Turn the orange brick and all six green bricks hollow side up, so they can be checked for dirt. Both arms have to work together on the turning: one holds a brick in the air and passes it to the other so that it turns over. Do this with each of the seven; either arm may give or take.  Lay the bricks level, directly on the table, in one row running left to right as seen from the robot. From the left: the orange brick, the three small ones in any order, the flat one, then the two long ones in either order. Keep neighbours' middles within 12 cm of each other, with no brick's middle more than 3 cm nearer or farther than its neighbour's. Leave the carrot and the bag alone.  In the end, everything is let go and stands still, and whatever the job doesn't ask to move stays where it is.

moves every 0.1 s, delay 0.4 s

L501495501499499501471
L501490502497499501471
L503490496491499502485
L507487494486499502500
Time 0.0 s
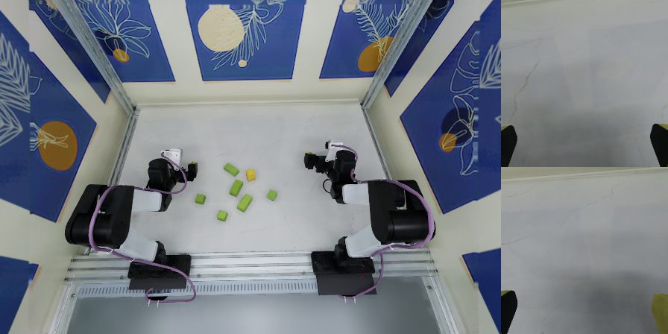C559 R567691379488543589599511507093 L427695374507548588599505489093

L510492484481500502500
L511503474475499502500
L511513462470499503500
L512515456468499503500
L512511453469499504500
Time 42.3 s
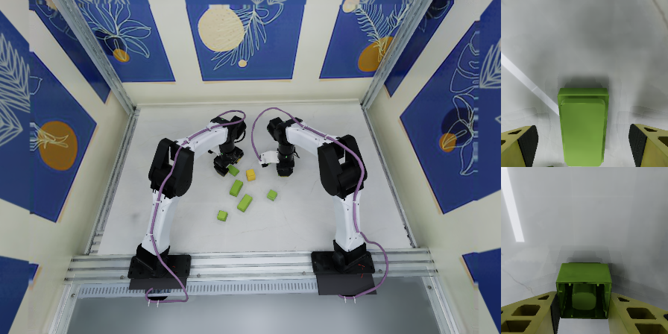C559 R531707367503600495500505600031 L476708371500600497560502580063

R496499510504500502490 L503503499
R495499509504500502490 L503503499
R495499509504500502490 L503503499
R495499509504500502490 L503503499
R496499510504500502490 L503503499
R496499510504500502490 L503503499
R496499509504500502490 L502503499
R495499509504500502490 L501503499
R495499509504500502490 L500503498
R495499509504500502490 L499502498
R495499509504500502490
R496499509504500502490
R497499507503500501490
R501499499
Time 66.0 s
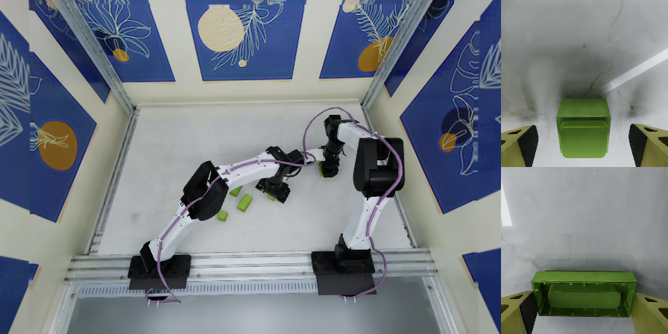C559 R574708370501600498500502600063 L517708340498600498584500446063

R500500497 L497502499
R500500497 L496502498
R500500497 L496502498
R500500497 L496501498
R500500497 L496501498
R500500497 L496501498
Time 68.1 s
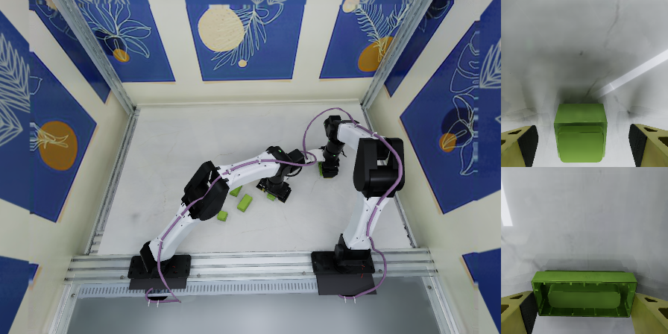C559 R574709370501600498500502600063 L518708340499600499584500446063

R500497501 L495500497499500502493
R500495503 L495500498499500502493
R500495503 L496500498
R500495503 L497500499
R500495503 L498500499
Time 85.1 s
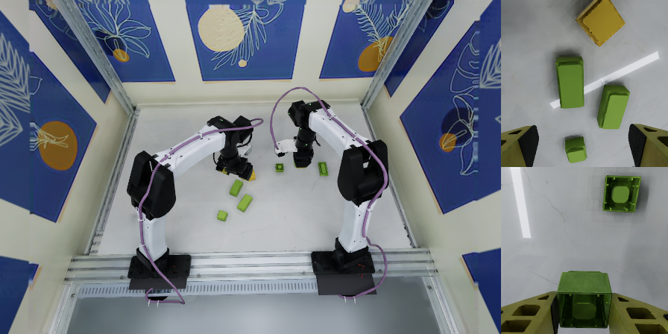C559 R544688365500600492498508600031 L484687349505600494591493459063

R502517502 L487537488494498511500
R497513513504502500490 L491526491495498509500
R495511521508503502490 L492520492496498508500
R493510525510504503490 L491516490495499509500
R495509518507503502490 L495512494497499507500
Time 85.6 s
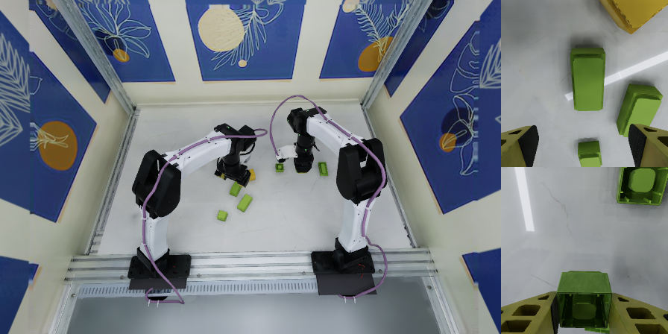C559 R546694363503599489498511599031 L480695347496600493591501459063

R497508511504503501490 L498509498498499505500
R499508505501503500490 L500508500499499503500
R500507502500503500490 L501507501499499503500
R500507501499503500490 L501506501499499503500
R500507501499503500490 L501505501499499502500
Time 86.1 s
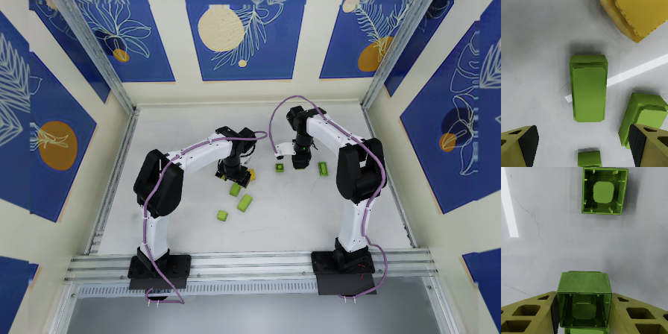C559 R544695369500600499497501600031 L481696349498600495591500459063

R500507501 L502504501499500502500
R500507501 L502503502500500501500
R500507501 L501502501
R500507501 L500503499
R500507501 L498503497498500503500
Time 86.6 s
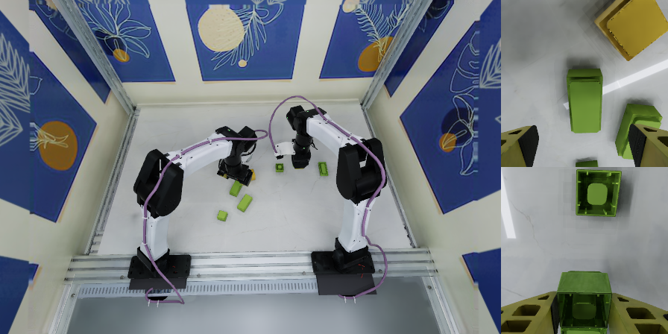C559 R544695369499600499497501600031 L483696351501600499591499459063

R500507500 L498503497497500503500
R500507500 L497503496497500504500
R500506499 L496503495497500504500
R500506499 L496503496497500504500
R500505499 L497503496497500504500
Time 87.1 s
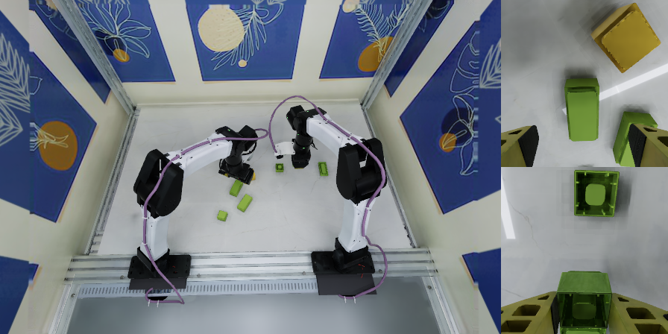C559 R543695370499600500498500600031 L484696352502600501591498459063

R500505499 L496503495497500504500
R500505499 L496503495497500504500
R500505499 L496503495497500504500
R500505499 L496503495497500504500
R500504499 L496503495497500504500
R500503499 L497503495497500504500
L496503495496500504500
L496505494496500504500
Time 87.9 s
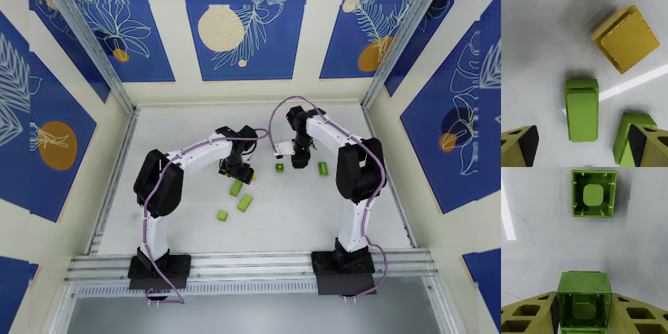C559 R543696370499600499499501600031 L484696353502600501591498459063

L495506493496500504500
L495507493496500504500
L495507493496500504500
R500506500 L492515489494499506500
R500511499499500499490 L488523484492498508500
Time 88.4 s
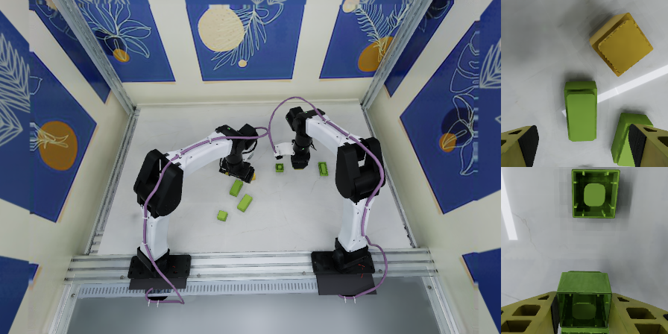C559 R543697370500600499500501600031 L485695353503600502591498459063

R500518500 L488530484492498509500
R499523501 L488535485493498510500
R499523502 L490536487494498509500
R499520503 L492536490497498507500
R498513504 L494533493498498505500
R498509504 L495531495499498504500
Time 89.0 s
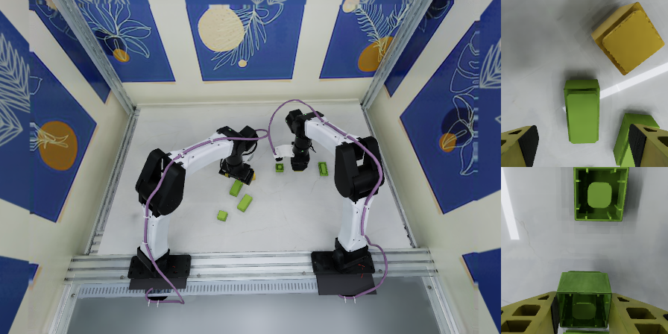C559 R544701369500600497500503600031 L484698352500600499591499459063

R499504504 L496524496499498503500
R499500503 L495520496499498503500
R499498503502499500490 L495518495499498504500
R499497502 L496513496499498503500
R500498502 L496510496499498502500
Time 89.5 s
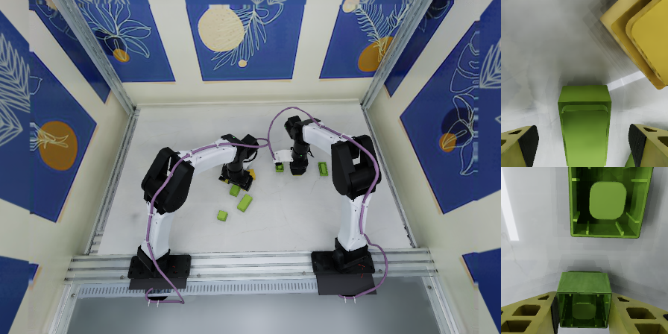C559 R544708369500600497500503600031 L482707350497600496591501459063

R500498501 L496507496
R500497501 L497504497499499501500
R500497501 L498502498
R500498501 L499499499500499500500
R500498501 L499500498
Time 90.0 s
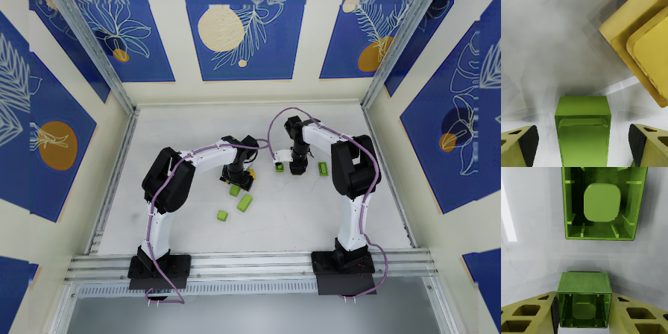C559 R544708369500600498500502600031 L483708351498600497591501459063

R500497501 L499500498
R500497501 L499500498
R500498501 L498500498
R500497501 L498500498
R500497501 L498500498
R500498501 L498500498
R500498501 L498500498
R500497501 L498500498
R500498501 L498500498
R500497501 L499499499
R500497501
R500498501 L500498500
R500497501 L500498500
R500498501501499500540 L500498500500500499461
R500498501501499500540 L500498500500500499461
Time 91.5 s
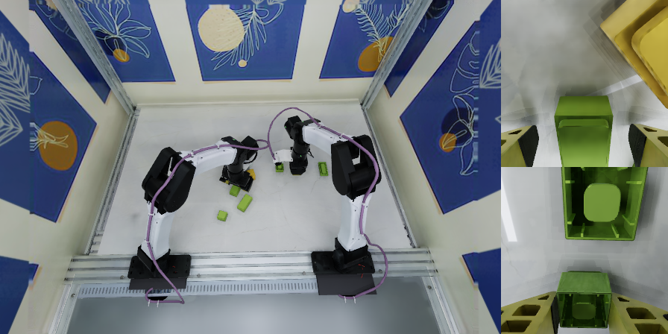C559 R544708369500600498500502600031 L483709350498600497591501460063

R500497501501499500540 L500497500500500499480
R500497501501499500523 L500497501500500500493
R500497501501499500514 L500497501501500500493
R500497501 L500497501501500500493
R500497501 L500497500
R500497501 L500497501
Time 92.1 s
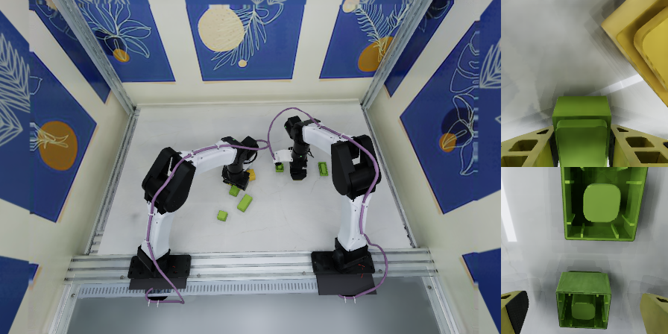C559 R544708369500600498500502600082 L483709350498600497591501460031

R500497501 L500497501
R500497501 L500497501
R500497501 L500497500
R500493498500499504500 L500497501
R500489495500499508500 L500497501
R499479493499500515500 L501493501500500495490
R496466493500500521500 L502488501500499490490
R489457496502499526500 L505476502499498483490
R484455494502498528500 L507466504498497477490
R478461490501497529500 L509460507497497473490
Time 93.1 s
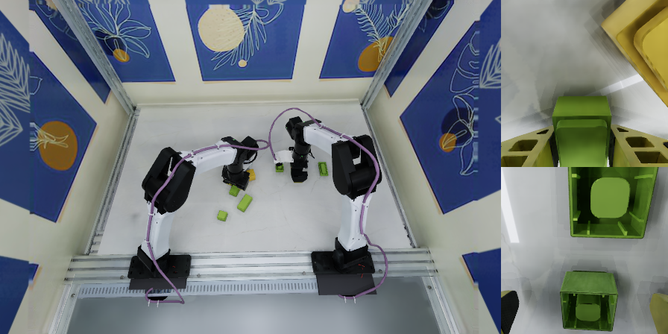C559 R545709367496600495501505600091 L483709350498600497591501460031

R475467486499496530500 L512460505497498471490
R473470484499496530500 L515465503496499470490
R471470486501497531500 L517469501495499469490
R470469489503497531500 L519471503496499469490
R470467494505498532500 L520471504497500468490
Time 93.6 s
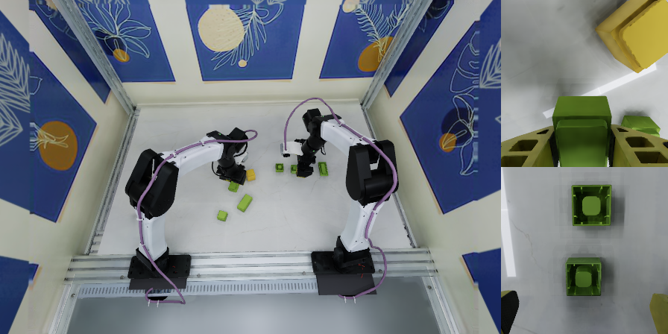C559 R542697368467594500502501600091 L483697352521598496592479467031

R470465497507498532500 L521470506498500467490
R470465497507498533500 L522468507498499466490
R470463497507498533500 L521466508498499466490
R471462498508498533500 L521464507499499466490
R472461497508498533500 L520463507499499466490
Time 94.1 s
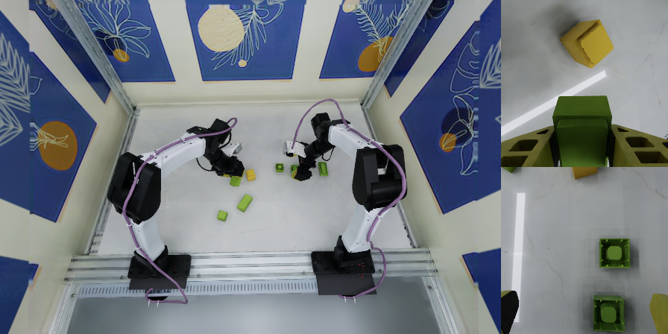C559 R535692363439579498501504600091 L486689352551586493582449474031

R473460497507498533500 L519461507499499465490
R473458497507499533500 L518459507499499465490
R474457496506499534500 L517458507500499465490
R474455495506499534500 L515455506500500465490
R475452496507498535500 L514453506501500465490
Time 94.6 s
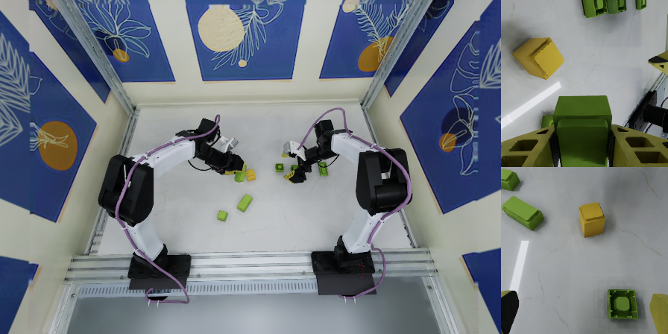C559 R526686360416555499500501600091 L490682354577563492561423482031

R475450495508497533500 L512453505502501465490
R477447494510496532500 L510453503503501466490
R477446494511495527500 L507459503504502468490
R476449491511495524500 L505466503504502471490
R472458487509494519500 L503478502503502476490
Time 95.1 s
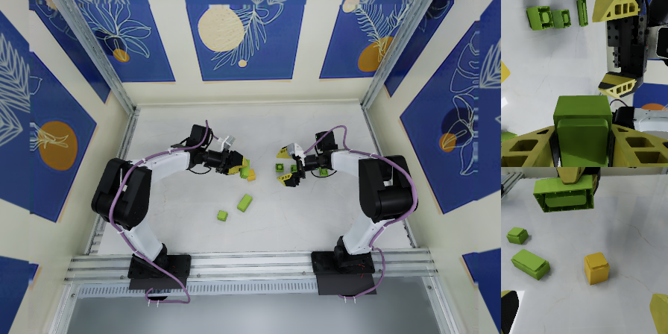C559 R520682357404527504505502600091 L494675354593536495535407492031

R469466485507494515500 L501490500500502482490
R473470487506495511500 L500492499502502487490
R481474494506498508500 L499487499505502491490
R492482501505501505500 L501493501503502496490
R496490504503502503500 L502504503498501499490
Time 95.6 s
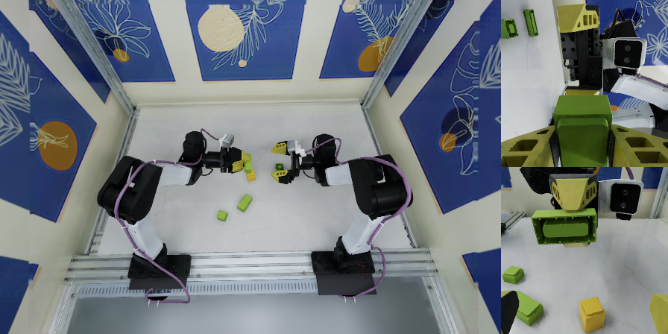C559 R512672356400504503503499600091 L497669355600506498506400499031

R496495503502502502500 L504511504495501501490
R496496503502502502500 L504512505495501501490
R496500504499502501500 L503511506497500501490
R497504504497501500500 L502509506
R497507505494501499500 L502507506
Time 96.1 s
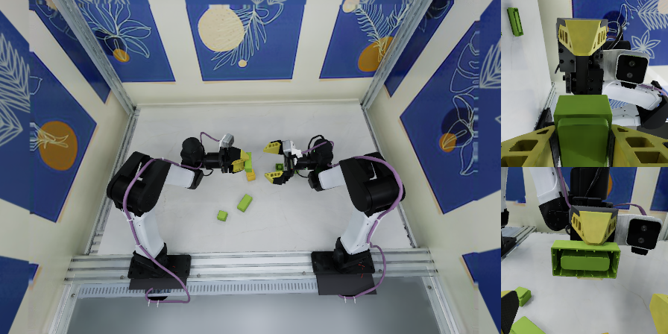C559 R508667354400498500500494600091 L497666355600500498500400500031

R498509505493500498500 L502507505
R498508505492500498500 L502507505
R498506505494500499500 L502507505
R498503505497500499500 L502507505
R498502505 L502507505
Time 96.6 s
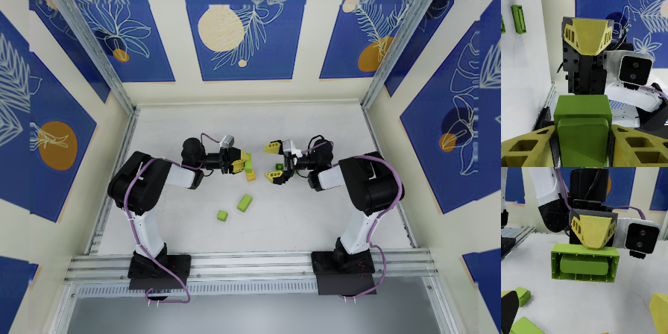C559 R508668354400499500500497600091 L497667355600500498500400503031

R498501505 L502505505
R498499505 L501501504
R498498505 L501498503
R498498505 L500498501
R498498505
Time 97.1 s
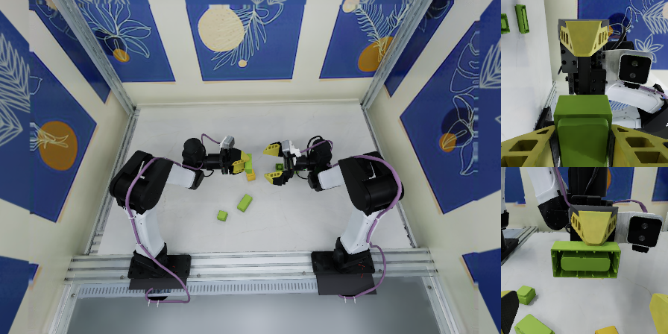C559 R508670354400500500500502600091 L497670356600501498501400504031

R498498505
R498498505
R498498505
R498498505
R498498505
R493494508503501501500
R488492509505501502500
R482493507504501502500
R478495505503501502500
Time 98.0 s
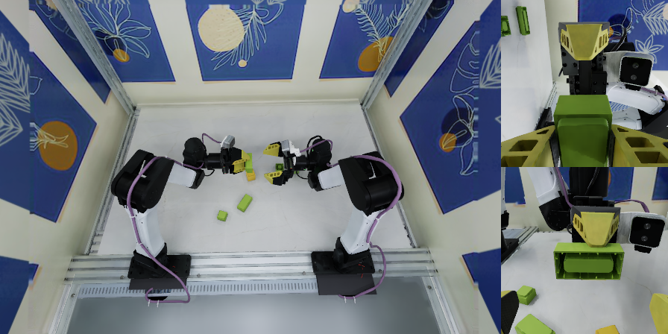C559 R507669354400500500500503600091 L497669356600501498501400504031

R477497504501501502500
R478499504499502501500
R484498504
R486497504
R487498504
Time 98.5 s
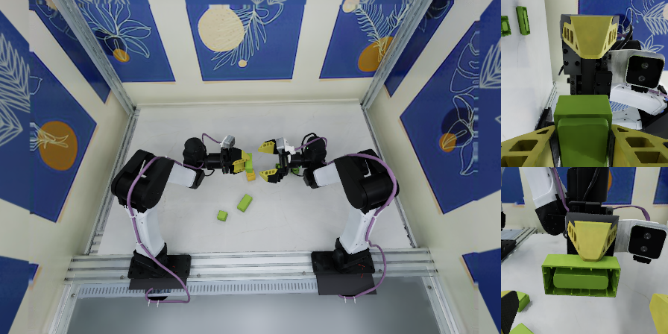C559 R501669356400500498498501600091 L497670356600501498501400504031

R488499504498502500500
R490499503
R492499503
R496501501
R498503498
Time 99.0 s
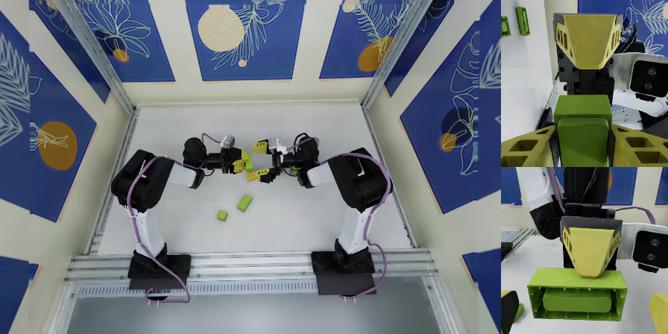C559 R496669356400500499499501600091 L497669356600501498501400503031

R501504496
R502505494498500500500
R502505494
R502504495
R501503495
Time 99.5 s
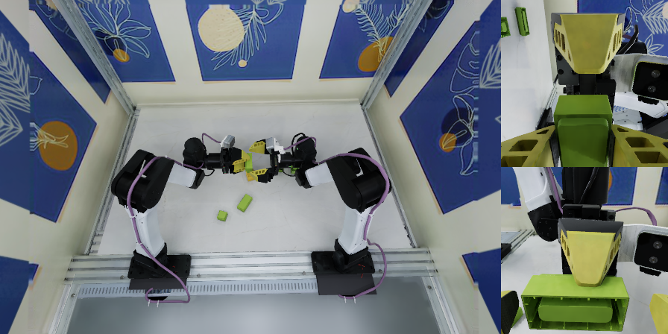C559 R495669356400500499499501600091 L497669356600501498501400503031

R501503495
R501503496
R501503496
R501503496
R501503496
R501503496
R501502496
R501500498
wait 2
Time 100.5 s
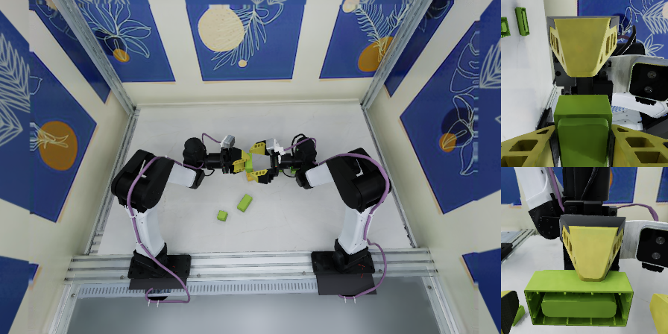C559 R495670355400500499499503600091 L497669356600501498501400503031

hold
hold
hold
R500500499501500500464
R500500499500500500464
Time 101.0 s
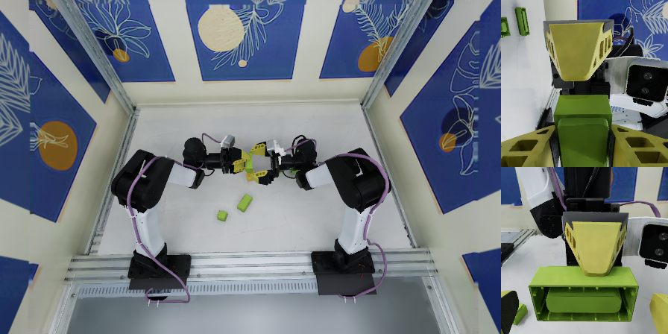C559 R496670355400500499499503600091 L497669356600501498501400503031

R500500500500500500482
R500500500500500500492
R500500500500500500493
R500500500500500500493
hold
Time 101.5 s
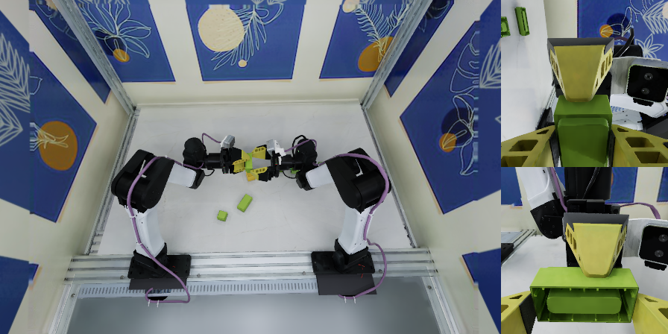C559 R496670355400500499499503600063 L497669356600501497501400503031

hold
hold
hold
L501500500500500500533
L500500500500500500533
L500500500500500500521
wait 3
R507498498500499497490 L494497499499501503500
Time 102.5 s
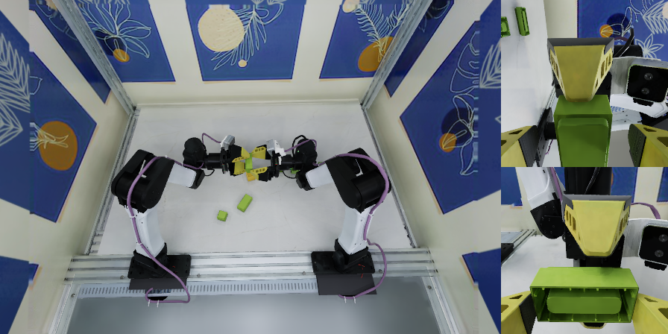C559 R496670355400500499499503600063 L497669356600501497501400503063

R514496497500498494490 L488495498498501505500
R520495497500499487490 L481492498497500511500
R525489498501498481490 L473484500499499516500
R527492497501497477490 L476488498498499520500
R529500496499497473490 L482501493494499524500
R540512492496497469490 L489519487488498528500
R551515490495498466490 L492527485485496531500
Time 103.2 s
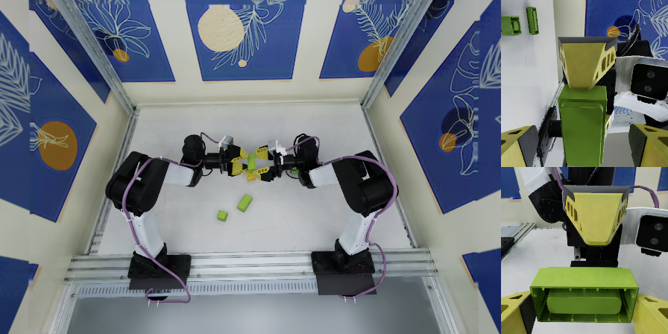C559 R500670355400509501501504600063 L494668358600509499509400503063

R546508487497497472490 L493521483488497524500
R551506485497496473490 L495517481490498522500
R554507482496495473490 L497514482491499521500
R545507480495494478490 L499507486494499518500
R543511479493494479490 L499506488494499519500
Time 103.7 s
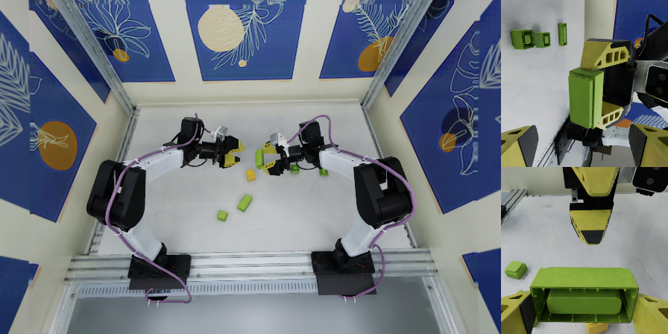C559 R509672360406534502503503600063 L490668361594535503534406507063

R543513481492494479490 L498511487492498521500
R539509485493495482490 L498510487492498519500
R541506487494496482490 L497515487491498521500
R543506487493495481490 L496521487490498523500
R538504487493496483490 L496520488490498521500
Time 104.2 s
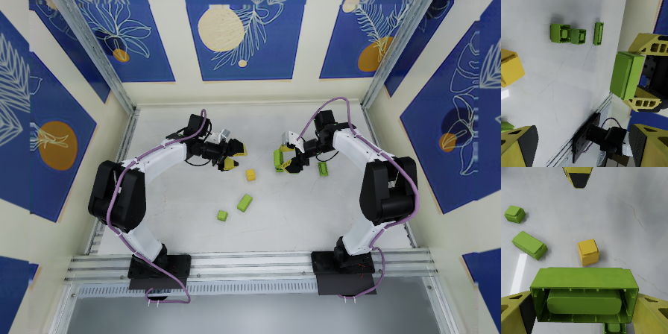C559 R524674360418557501502501600063 L491672360585553503552415512063

R540505487493496482490 L495519487491498521500
R542505485493495481490 L493518486490497523500
R538503486493495483490 L493516487491497521500
R541504487492496483490 L493516486490497522500
R543504486492496481490 L490517485489496524500
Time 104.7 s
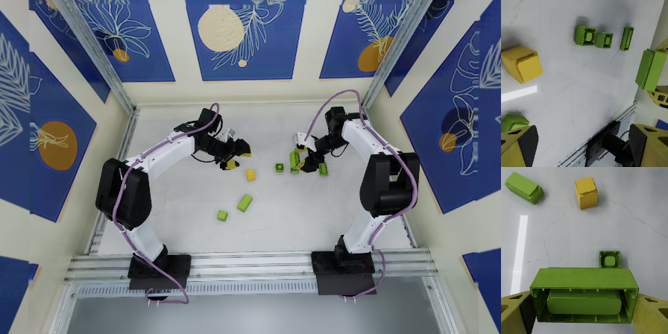C559 R541680362436577499502502600063 L493674359570571502570430516063

R538502486492496484490 L490515486490496522500
R541502486492496483490 L489515484490495523500
R543503486491495481490 L488515483489495525500
R539502486491496483490 L488514485490495523500
R541503486491495482490 L487514484490495524500
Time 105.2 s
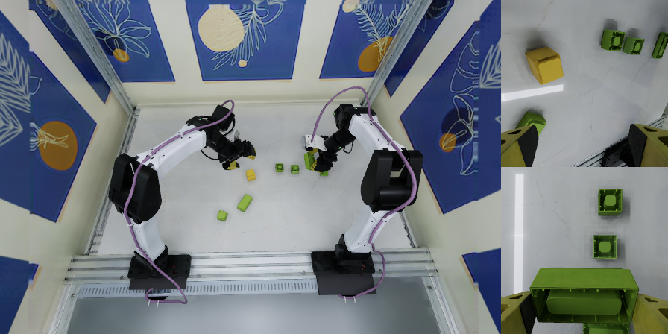C559 R556684364455589498501503600063 L494678360553585501584448518063

R544503485491495481490 L484514483489495526500
R539501486492496484490 L485512483490495524500
R540501486491496483490 L484512482490495527500
R540501487491495482490 L481513480489495530500
R537504488491495485490 L481511482490495531500
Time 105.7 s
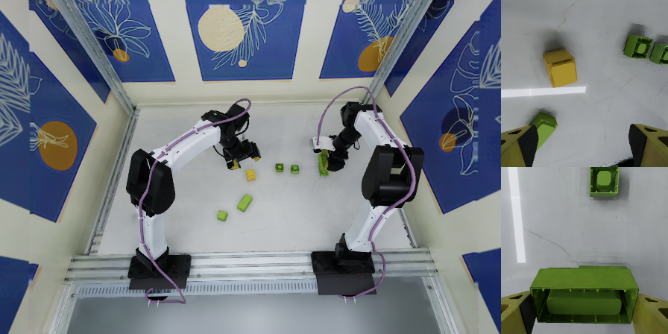C559 R571688365477597495501505600063 L495681360534594499592467521063

R534506487492496488490 L478511479489495532500
R525512485492496493490 L476513479490495528500
R518519484492496497490 L476514480492495523500
R509521480491496499490 L475522479492496518500
R504519478490497500490 L478528481493496515500
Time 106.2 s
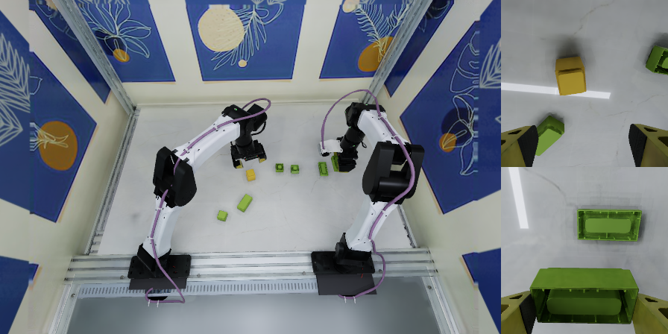C559 R584692365496599491501509600063 L498685361510599497597491524063

R502510482492497500490 L480530482492497513500
R502503485494497501490 L485526485494497510500
R502499493497498501490 L489517488496498508500
R501497498500498501490 L489512488496498507500
R502495503502499500490 L493506493499498505500
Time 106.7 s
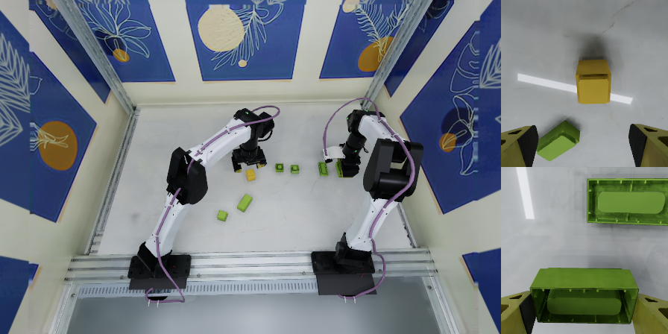C559 R588698363499599487500513599063 L495691359496600493596505526063

R502495505503499500490 L496503496500498503500
R501494504502499500490 L498501498501498502500
R501493503502499501490 L498499498501498502500
R500492502501499501490 L497498498500498502500
R500492502502499501490 L497497497500499501500
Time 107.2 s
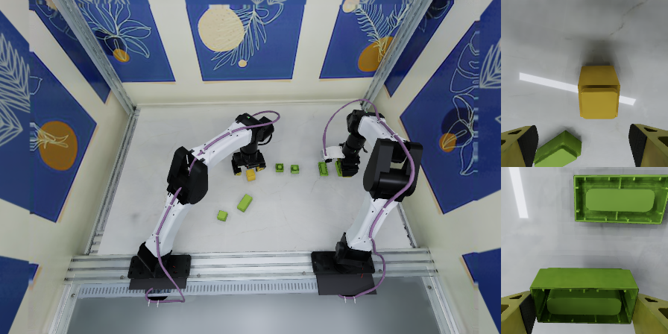C559 R589699366500600492500508600063 L495696360497600493596505526063

R499491503 L497496498501499501500
R499491503502499501490 L498495499501498500500
R499491502 L497495497
R499491501 L495495495
R499491498 L493495493498498502500
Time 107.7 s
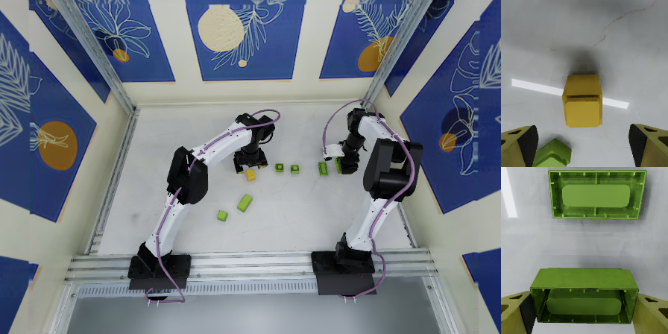C559 R589699369501600497500503600063 L497696363500600497596501526063

R499491497 L493495493498498502500
R499491497 L493495492498498503500
R498491497 L492495492498498503500
R498491497 L492495492498498503500
R498491497 L492495492498498503500
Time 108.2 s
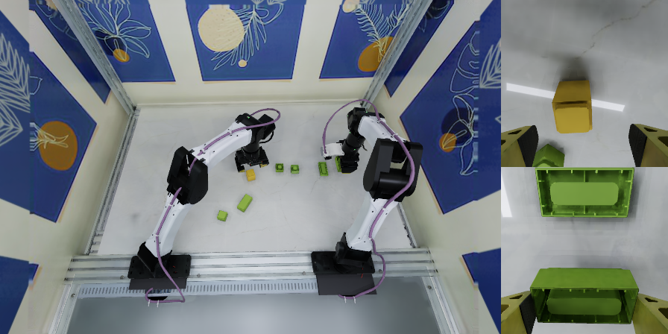C559 R589699370501600499500501600063 L499696364502600500596498526063

R499491497 L492495491498498503500
R499491497 L491495491497498503500
R499492496 L491495491497498503500
R498493494 L491495491497498503500
R498493494 L491495490497498503500
R498493494 L491495490497498503500
R495499493498499503490 L490496490498497503500
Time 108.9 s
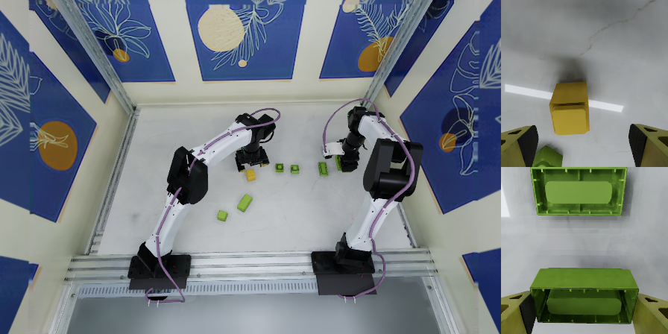C559 R589699371501600500500500600063 L499696364502600500596498526063

R492504492498499505490 L489497489498496503500
R491515489497498506490 L486504487498495504500
R492524487495498505490 L484506486498495505500
R494522488495498504490 L485500488499495505500
R495520492496498503490 L489496492500496503500
R496519493497498503490 L491496495501496502500
R496517493497498503490 L490500493500497503500
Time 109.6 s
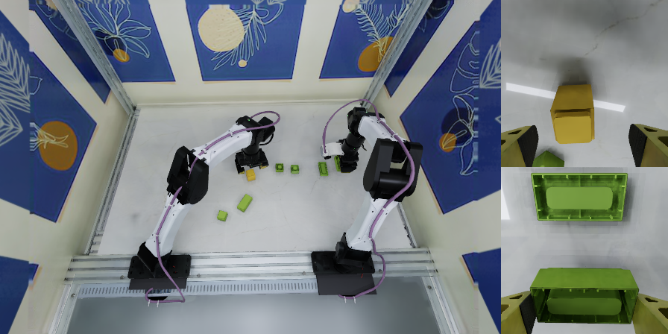C559 R588701370499600499500501600063 L497701362500600497596501527063

R496514492497498503490 L489501492499497504500
R496511493498498503490 L489500492499497505500
R496509492498498503490 L488500492498497505500
R500505493498499500490 L492496493498498503500
R503500495499500498490 L495493495499500502500
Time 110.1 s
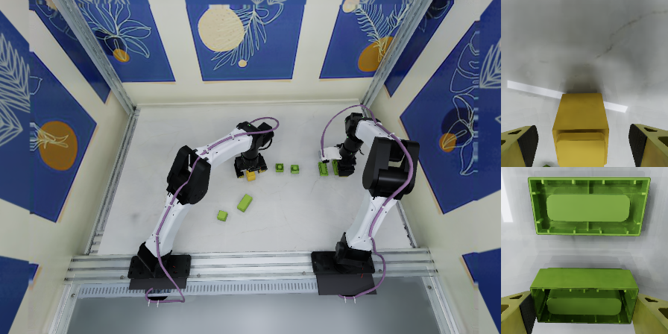C559 R588706370498600498500502600063 L497705362500600497596501528063

R503499495 L495493494
R503500494 L494493494
R503500494 L494494494498499502500
R503500494 L494494493498499502500
R503500494 L493494493498499502500
